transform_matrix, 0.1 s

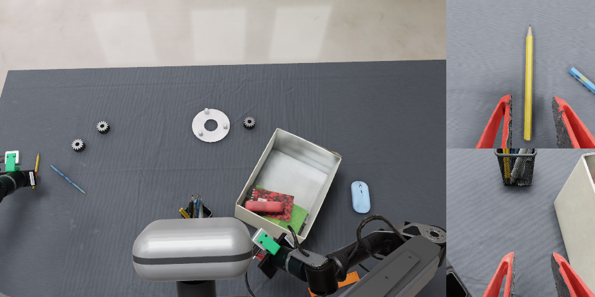R 207 -151 178, 43 48 -76, 75 -66 1, 30. L 513 579 52, 57 1 -82, 2 -100 0, 30. Camera 27 -46 1208, 43 -2 -90, -5 -100 0
right matrix: 0.500 0.751 0.431 0.207 0.577 -0.660 0.481 -0.151 0.646 0.009 -0.763 0.178; gripper: 0.030
left matrix: 0.821 0.022 0.570 0.513 0.020 -1.000 0.010 0.579 0.570 0.004 -0.822 0.052; gripper: 0.030

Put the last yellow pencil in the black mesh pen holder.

right matrix: 0.500 0.751 0.431 0.207 0.577 -0.660 0.481 -0.151 0.645 0.008 -0.764 0.177
left matrix: 0.820 0.028 0.571 0.512 0.024 -1.000 0.016 0.583 0.571 0.001 -0.821 0.053; gripper: 0.031
